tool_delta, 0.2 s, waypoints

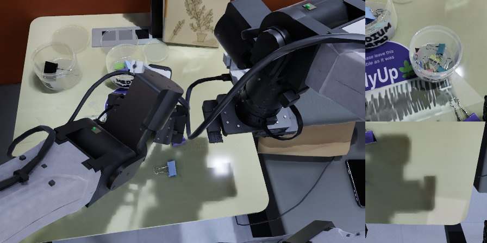R 130 420 176, 0 100 -1, 99 0 14, 93. L -27 461 242, 12 72 69, 98 1 -18, 93. Camera 566, 6 90 42, 100 -7 0

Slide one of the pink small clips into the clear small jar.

R500500501500500500501 L502501500501503500501
